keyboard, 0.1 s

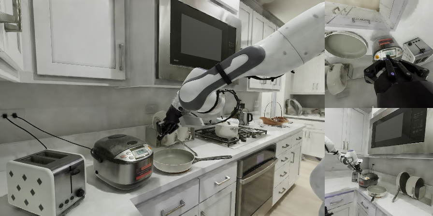R -9 195 697, -48 83 29, -70 -16 -70, 0. Camera 440, 0 9 100, 100 -1 0

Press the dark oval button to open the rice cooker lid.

> a13 r3 s1 q1 l2
